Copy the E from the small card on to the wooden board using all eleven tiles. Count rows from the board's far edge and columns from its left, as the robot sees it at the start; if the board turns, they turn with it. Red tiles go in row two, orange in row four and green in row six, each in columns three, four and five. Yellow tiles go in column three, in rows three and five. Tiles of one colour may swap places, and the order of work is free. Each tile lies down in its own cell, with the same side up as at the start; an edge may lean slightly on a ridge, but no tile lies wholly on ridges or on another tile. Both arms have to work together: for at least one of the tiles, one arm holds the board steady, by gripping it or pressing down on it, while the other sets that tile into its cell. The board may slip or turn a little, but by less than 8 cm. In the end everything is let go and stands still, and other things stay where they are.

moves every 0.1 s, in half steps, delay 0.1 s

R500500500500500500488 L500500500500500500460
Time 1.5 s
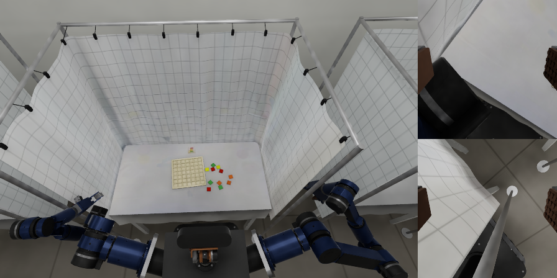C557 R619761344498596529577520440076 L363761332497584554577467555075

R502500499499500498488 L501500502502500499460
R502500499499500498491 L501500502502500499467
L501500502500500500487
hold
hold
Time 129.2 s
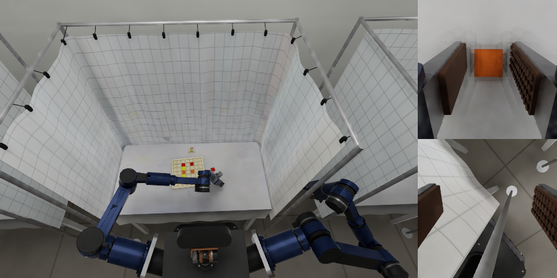C557 R619761344498596528577519439063 L517830386528593526567500426033

hold
hold
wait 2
L498504501499502498500
L500508500
L498508501
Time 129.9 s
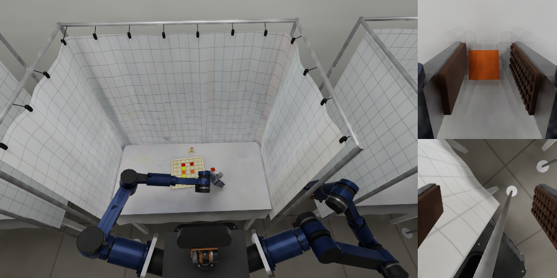C557 R619761344498596528577519439063 L518832386529592525566500425033

L500508500
L500506500
L500504500498500501500
L498502501498500501481
L500500500500500500481
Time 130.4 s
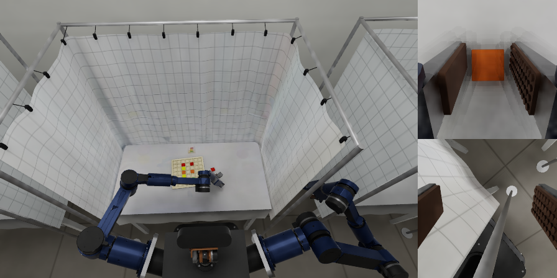C557 R619761344498596528577519439063 L517833387528593525566500425029

L500498500500500500488
L500500500500500500493
L500500500500498500493
L500500500500498500493
L500494500
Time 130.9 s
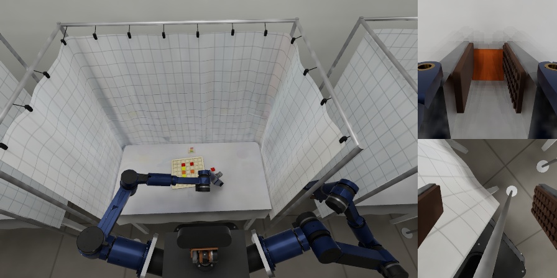C557 R619761344498596528577519439063 L517833387528593525567500426022

L500490500
L500482500
L498474501
L500472503
L501472502
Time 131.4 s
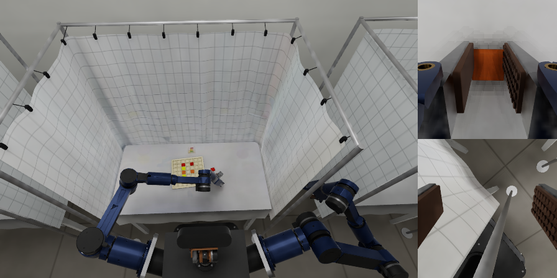C557 R619761344498596528577519439063 L518829386528593524567499425022

L500480500
L498492501
hold
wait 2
L494500502
L479502509498490501490
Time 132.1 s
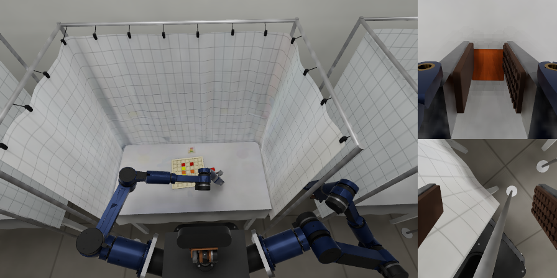C557 R619761344498596528577519439063 L517826386528593524567499425022

L461504519498478501490
L443504526497470503490
L427506531497464503490
L417504534498458501490
L408504536498452501490
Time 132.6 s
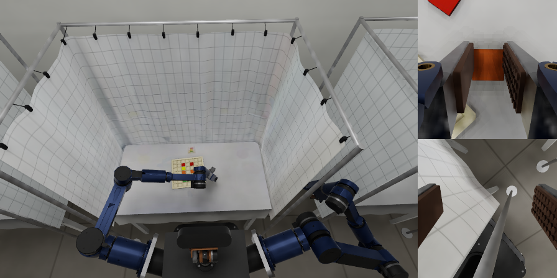C557 R619761344498596528577519439063 L503827392520594529584499446022

L403502536500452503490
L403500533501452502490
L405498529503452500490
L409498525504456502490
L420496522503460500490
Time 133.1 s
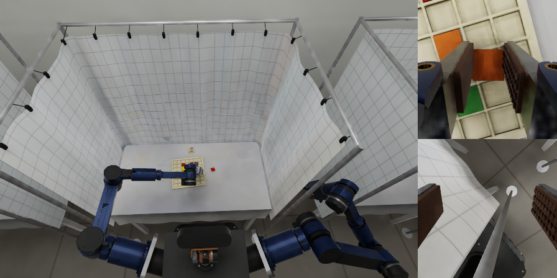C557 R619761344498596528577519439063 L477827401503594535599500490022

L434496518504468499490
L452496514504476499490
L471498506503486500490
L488500502
hold
